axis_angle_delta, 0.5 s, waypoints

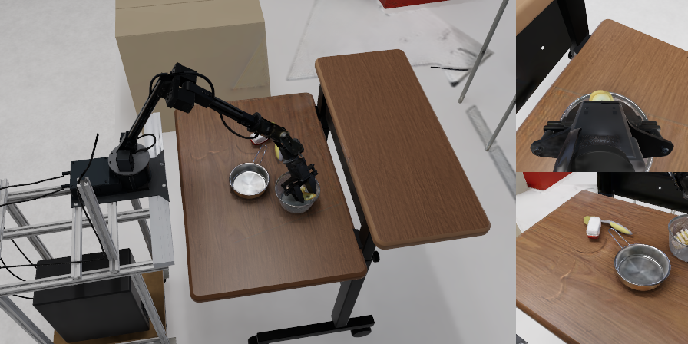R 413 -149 61, 31 -54 -79, -88 -48 -1, 29. Camera 166 -815 1091, 11 59 -80, 98 -19 0

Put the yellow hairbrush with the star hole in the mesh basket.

position: -0.2 0.1 -0.3; rotation: 0.60 0.80 -0.01 0.2; gripper: 4.4
